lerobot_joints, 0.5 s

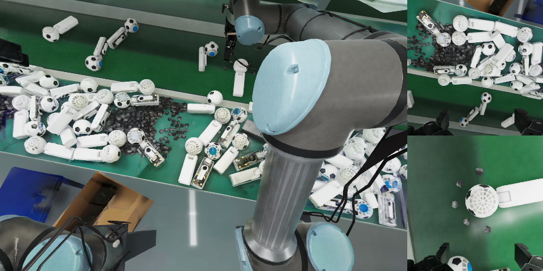R joints 91 -57 84 -125 -90 -68, 718 -159 108, 15 0 -99, -92 36 -14, 87. L joints 72 -126 111 -102 -82 -17, 373 361 434, 48 0 -88, -1 100 -1, 88. Camera 69 -2 760, 39 -5 -92, -5 -100 3
{"right_j1.pos": 91.1, "right_j2.pos": -57.1, "right_j3.pos": 83.8, "right_j4.pos": -125.4, "right_j5.pos": -90.3, "right_j6.pos": -67.8, "right_grip.pos": 99, "left_j1.pos": 71.6, "left_j2.pos": -126.2, "left_j3.pos": 110.8, "left_j4.pos": -102.0, "left_j5.pos": -81.7, "left_j6.pos": -16.7, "left_grip.pos": 100}

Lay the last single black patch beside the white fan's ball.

{"right_j1.pos": 91.1, "right_j2.pos": -57.4, "right_j3.pos": 83.9, "right_j4.pos": -125.6, "right_j5.pos": -90.2, "right_j6.pos": -68.1, "right_grip.pos": 100, "left_j1.pos": 71.6, "left_j2.pos": -126.2, "left_j3.pos": 110.8, "left_j4.pos": -102.0, "left_j5.pos": -81.7, "left_j6.pos": -16.7, "left_grip.pos": 100}
